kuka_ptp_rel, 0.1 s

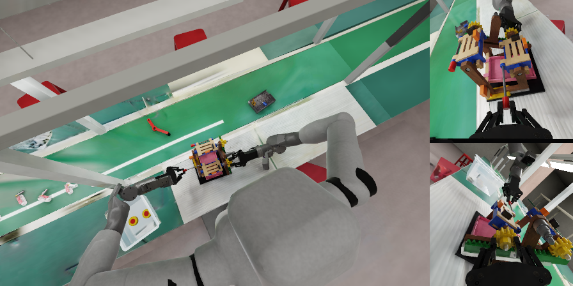R joints 49 44 -124 -72 -27 -50 -53, 256 -64 81, 13 99 0, 71 -9 70, 29. L joints -42 70 83 -88 -31 -35 -44, 319 172 100, 2 -88 -47, -95 12 -27, 12. Camera 129 95 1014, 26 -13 -96, -45 -89 0

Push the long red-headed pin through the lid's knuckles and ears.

R: GRIP(28.6)
L: PTP_REL {A1 0.09, A2 -0.16, A3 0.01, A4 -0.61, A5 0.37, A6 0.52, A7 0.64}
L: GRIP(8.4)
